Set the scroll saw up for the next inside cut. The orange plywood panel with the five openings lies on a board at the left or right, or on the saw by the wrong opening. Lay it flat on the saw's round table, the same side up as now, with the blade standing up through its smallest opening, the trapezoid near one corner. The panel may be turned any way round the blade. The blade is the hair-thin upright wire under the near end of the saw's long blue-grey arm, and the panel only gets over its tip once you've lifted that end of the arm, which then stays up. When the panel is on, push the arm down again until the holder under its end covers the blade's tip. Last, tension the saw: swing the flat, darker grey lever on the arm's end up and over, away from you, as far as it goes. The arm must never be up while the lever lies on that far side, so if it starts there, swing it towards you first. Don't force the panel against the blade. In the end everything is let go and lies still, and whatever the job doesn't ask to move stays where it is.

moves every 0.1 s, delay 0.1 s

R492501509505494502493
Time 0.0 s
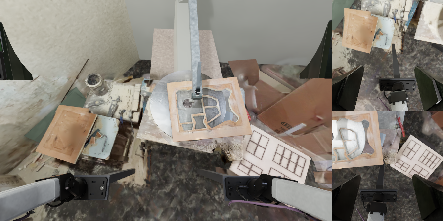C571 R586576300499587550600500502087 L410574293498587549600502500087

R484501519510487505493
R472505527515479508483
R462502530521473510487
R456501530524471511479
R455497531525470512486
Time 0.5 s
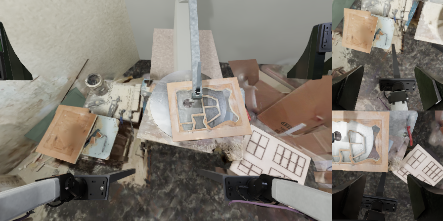C571 R578583305482582554598508521064 L410574293498587549600502500087

R455496532526469512479
R455497532525469513487
R455498530525469513479
R455495530526469513487
R453496531527469513479
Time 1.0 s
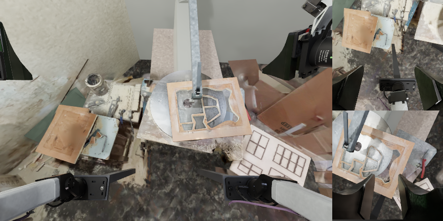C571 R566590313455567558586515549035 L410574293498587549600502500087

R450498532527469513487
R449504531525468513481
R451509530524468513489
R456512526522468513486
R460513522522469513494
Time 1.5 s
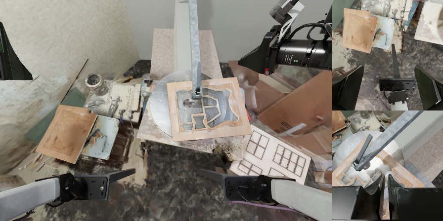C571 R550597322427546551562512577004 L410574293498587549600502500087

R466513518520472512500
R469515513518475511500
R474514509514480509500
R478513506510484508500
R483508503507488506500
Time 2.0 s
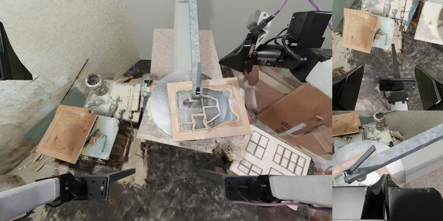C571 R541607329412531536539506592000 L410574293498587549600502500087

R487505501505490505500
R490501498504492504500
R492499497503494504500
R492497497502495503500
R493498496502495503500
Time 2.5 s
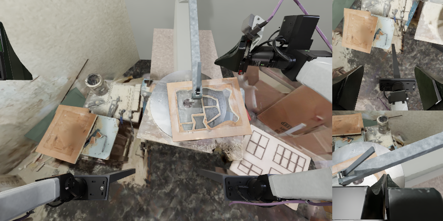C571 R539609330409527532534503594000 L410574293498587549600502500087

R493499496501495503500
R493499496501495503500
R494500497500496503500
R496500498500498502500
R498500499
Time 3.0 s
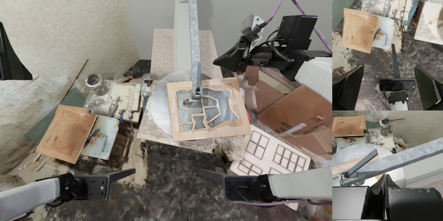C571 R538609329408525529531502595000 L410574293498587549600502500087

hold
hold
hold
hold
R493502506500501500500
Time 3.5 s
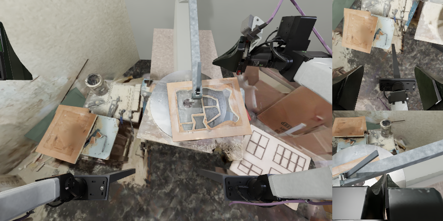C571 R537609329407524528530501595000 L410574293498587549600502500087

R485504513501502500500
R479508516
R478512518500503499500
R480512520500505498500
R481511522501505498500
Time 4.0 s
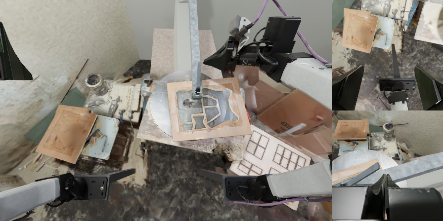C571 R528612331406522525526503597000 L410574293498587549600502500087

R485513515502505498500
R489515508502505498500
R497512495501505498500
R501510484499505498500
R500494473497503498500
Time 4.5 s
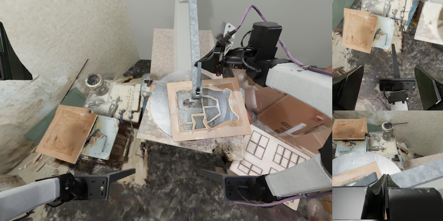C571 R523620330406524526527504596000 L410574293498587549600502500087

R501470472499503498500
R501459467499503498500
R499456461
R498462456501501499500
R497469453501501500500
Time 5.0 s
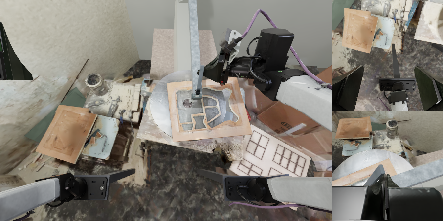C571 R524610319407525528530503595000 L410574293498587549600502500087

R498481450
R499489449
R500499452499502499500
R500506454500503499500
R501515458500503500500
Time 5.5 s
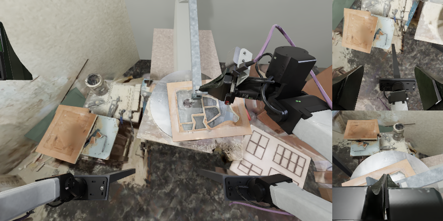C571 R523605300407523527528500596000 L410574293498587549600502500087

R501519464502503500500
R503528472501504499500
R503535477499505499500
R508516496492515494500
R512492515487525489500
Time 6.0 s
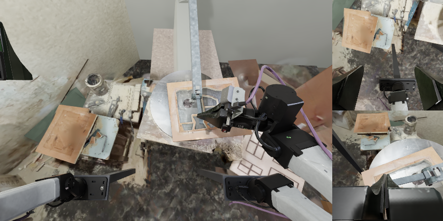C571 R523620281407527524527508596000 L410574293498587549600502500087

R512473531489531487514
R513470536489534487509
R515486533487534486514
R517498532485535486505
R518506531485535486513
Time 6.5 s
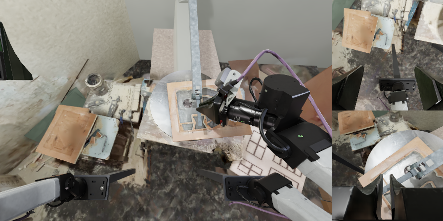C571 R522611290419540543551512585013 L410574293498587549600502500087

R518508529485535485509
R519506526486535486514
R518503526487535486509
R519502524488535486514
R519502523488534485509
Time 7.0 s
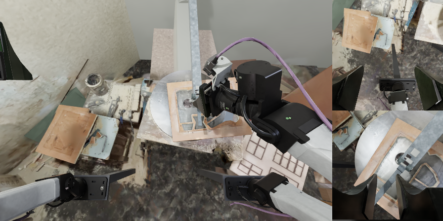C571 R522616298443562554577518561033 L410574293498587549600502500087

R520502522488534485514
R521502521487534484509
R521502519488533484514
R520501517488532484509
R519500515490528485512
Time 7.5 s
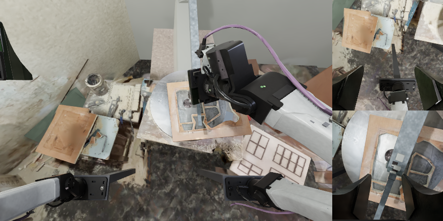C571 R522619307471578555594513530053 L410574293498587549600502500087

R518498514491525486507
R517497512494520488507
R515496510496516489500
R515495507498512491500
R513493506500509492500
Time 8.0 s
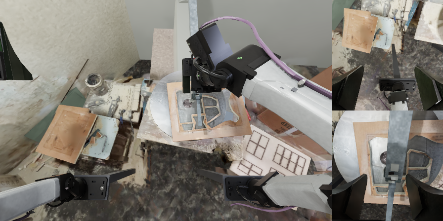C571 R522621313490587549599507507065 L410574293498587549600502500087

R514492504501507493500
R513492504502506493500
R513492504502505493500
R513492505502505493500
R512492505503504493500
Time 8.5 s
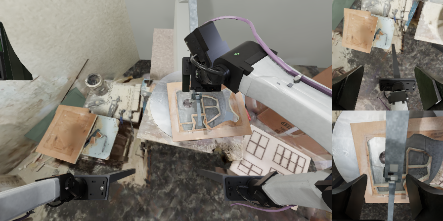C571 R522621313492587548600506505065 L410574293498587549600502500087

R512493505503504493500
R511494504502504494500
R509496502502503495500
R506498501501502497500
R504500500
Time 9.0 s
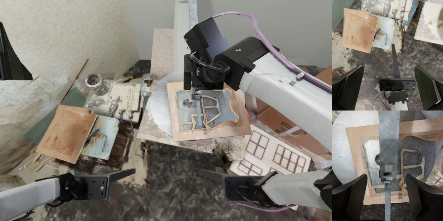C571 R525619314498587550600501502065 L410574293498587549600502500087

hold
hold
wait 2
R498510509501499501500
R496519519502499502500
R497527522
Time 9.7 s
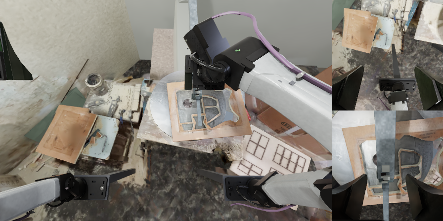C571 R525620315500587550600499501065 L410574293498587549600502500087

R498530522
R501525517501499501500
R501520514
R500515510
R501512508500499502500
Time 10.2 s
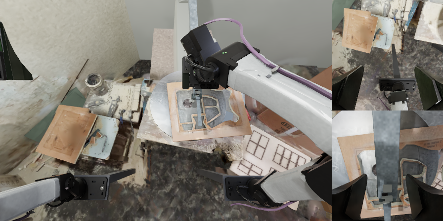C571 R525628320501586550600499500065 L410574293498587549600502500087

R501510506
R501509505
R500507504
R499505504
R499505504
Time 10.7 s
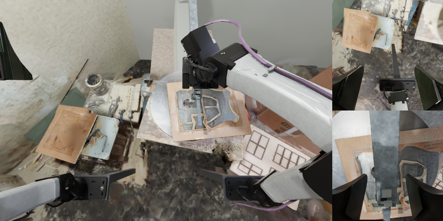C571 R525629320502587550600498500065 L410574293498587549600502500087

R499505504
R499505503
R499506501
R499505499
R499503499
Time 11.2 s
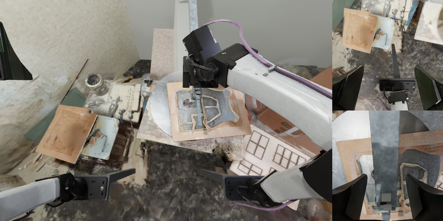C571 R525631322500586550600500501065 L410574293498587549600502500087

hold
hold
hold
R501499500500500500460
R501499499500500499460
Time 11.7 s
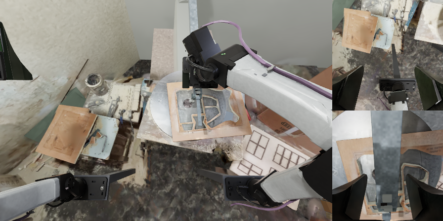C571 R525631321499587550600501501058 L410574293498587549600502500087

R501499499500500499460
R499499500500500500469
R499499499500500500469
R499498499500500500469
R503482493494499499490
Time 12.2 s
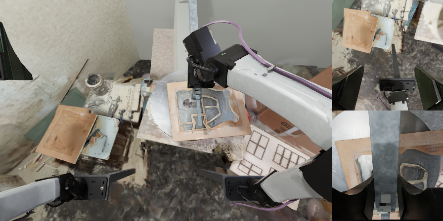C571 R525631322500587550600500501032 L410574293498587549600502500087

R507466487489499497490
R506449492489499497490
R505432496491499498490
R504420501498499499490
R504412506504498500490
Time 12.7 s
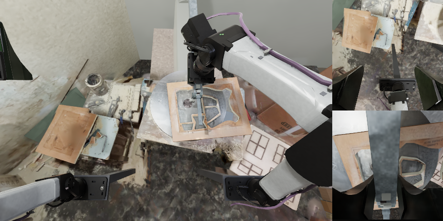C571 R525627321502593535600498500032 L410574293498587549600502500087

R504415509509498501490
R504418512512499501490
R502423515515499502490
R500427519518499503490
R500435518520499503490
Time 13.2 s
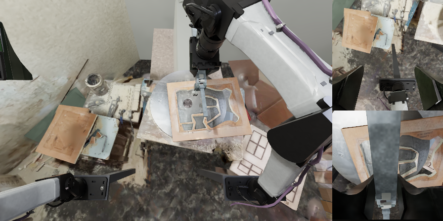C571 R525614323502596527600497500032 L410574294498587549600502500087

R500441517520500503490
R500444517521500503490
R500444517521500503490
R499449517522500504490
R497453518523500504490
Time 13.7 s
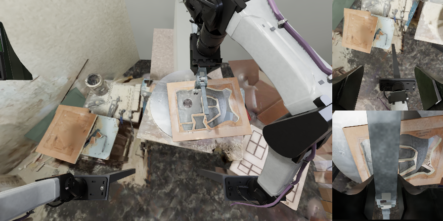C571 R525613323502596526600497501033 L410574294498587549600502500087

R499459515522500504490
R500465511521500503490
R500464511520500503531
R500464511518500502531
R500465510516500501528
R502479504508501500500
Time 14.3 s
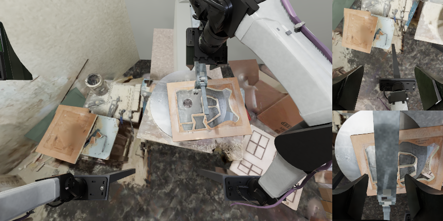C571 R525605326498591542600501501062 L410574294498587549600502500087

R502492501503501499500
R501496500
R501497499
R500497499
R500497498
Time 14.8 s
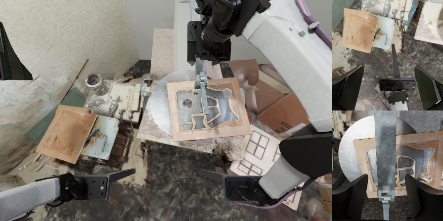C571 R525604327499590544600501501062 L410574294498587549600502500087

R500498498
R501499498
R501499498
R501499498
R501499498
R501499498
R501499498
R501499498
R501499498
R501499498
R501495487
R502491475500502500500
R514496468497511501500
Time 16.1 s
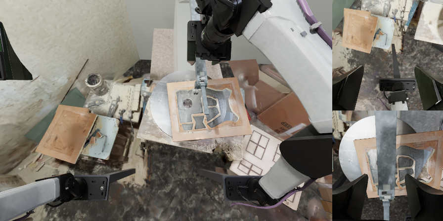C571 R525602326499589545600501501062 L410574294498587549600502500087

R527505466493519501500
R540517476489527501500
R547527484487531501500
R552530491486533501500
R551529491487533502500
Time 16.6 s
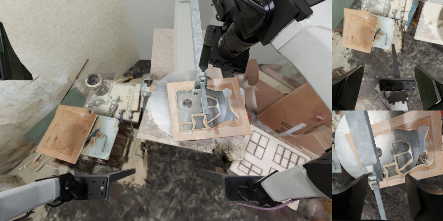C571 R535601317506592539597504477062 L410574294498587549600502500087

R548526489488532504500
R546525487488532506500
R543525485488533507500
R540527485488533509500
R523530483488534510500
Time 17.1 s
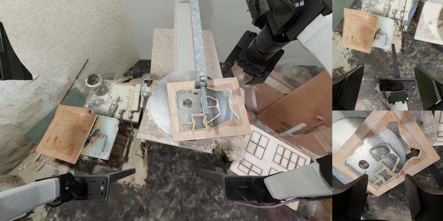C571 R556608317516595525579503438062 L410574294498587549600502500087

R508531483489535512500
R480532484491536513500
R461533486492537514500
R447536489494536515481
R438539491495534515481
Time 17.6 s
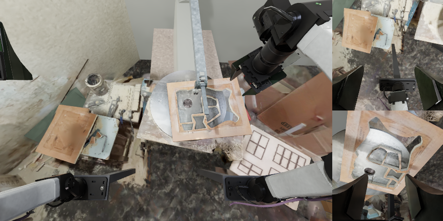C571 R558617313514599510545502411059 L410574294498587549600502500087

R450542492496528514479
R465542493497523512490
R483540494497518509494
R493536495497514507500
R497527496497509506500
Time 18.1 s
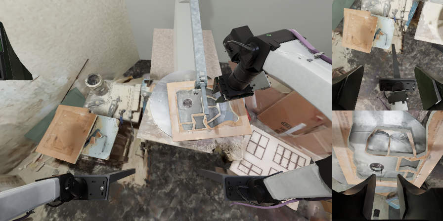C571 R545631309507600503519501402035 L410574294498587549600502500087

R498521494497506505500
R498515494497504504500
R499512494497503504500
R499509495497503504500
R499508494497502504500
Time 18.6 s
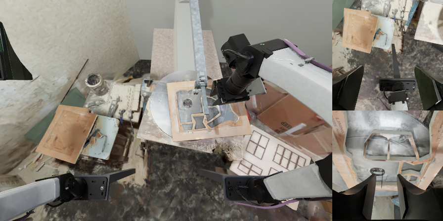C571 R545635309505600503515502401035 L410574294498587549600502500087

R499508494496502503500
R500508493496502503500
R500507494497502503500
R500506495497501502500
R499503498
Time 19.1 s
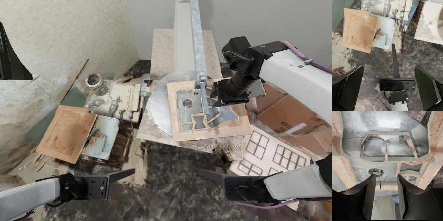C571 R545637307503600500513499401035 L410574294498587549600502500087

hold
hold
hold
hold
R499511505502500500500
R497520508503500500500
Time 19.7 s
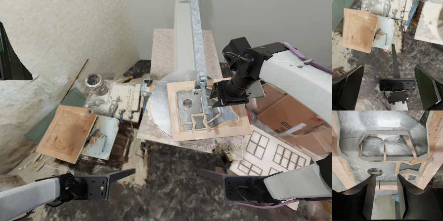C571 R544637307502600500512500401035 L410574294498587549600502500087

R498529506
R499535503
R499535500
R499533499498500499500
R499526499
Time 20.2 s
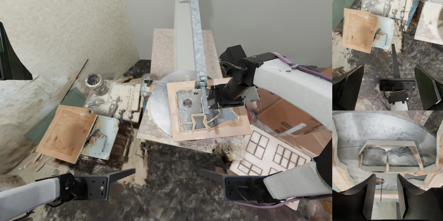C571 R544645308501600502512502401035 L410574294498587549600502500087

R499522499498500499500
R500518497497499499500
R500515496497499499500
R500513495497499499500
R501511494497499498500
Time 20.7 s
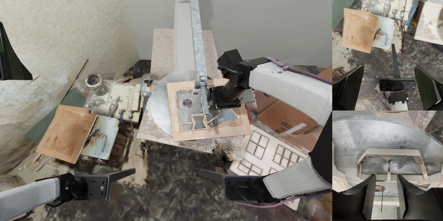C571 R544649308501600503512502401035 L410574294498587549600502500087

R501511494497499498500
R501510494497499498500
R501510494497499498500
R501509495497500499500
R501506497
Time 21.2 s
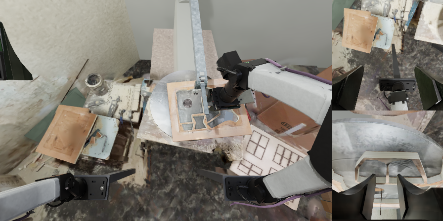C571 R544651308501600501512501401035 L410574294498587549600502500087

R501503499
hold
hold
hold
R500500499500500500465
R500500499500500500465
